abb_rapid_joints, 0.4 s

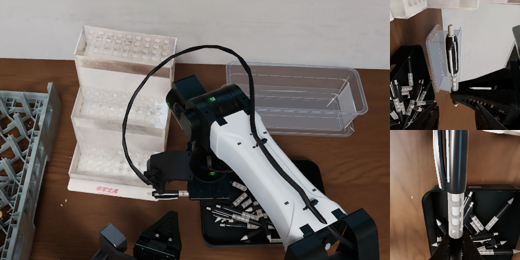R joints 26 111 99 -79 2 -64, 331 -103 160, -1 -4 -100, 100 0 -1, 9. L joints -65 93 28 51 -44 -103, 271 -43 168, 93 -34 -17, 18 -1 98, 29. Camera 2 -7 879, 53 -10 -84, -4 -100 9
T_ROB_R: MoveAbsJ [26.2,111.0,99.2,-79.5,1.9,-64.4], vmax, fine, tool0;
T_ROB_R: g_MoveTo 9.1;
T_ROB_L: MoveAbsJ [-65.5,92.9,27.7,51.4,-43.5,-103.2], vmax, fine, tool0;
T_ROB_L: g_MoveTo 29.3;

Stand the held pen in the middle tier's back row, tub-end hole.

T_ROB_R: MoveAbsJ [26.3,110.6,100.5,-80.5,0.3,-68.7], vmax, fine, tool0;
T_ROB_R: g_MoveTo 0.0;
T_ROB_L: g_MoveTo 28.2;
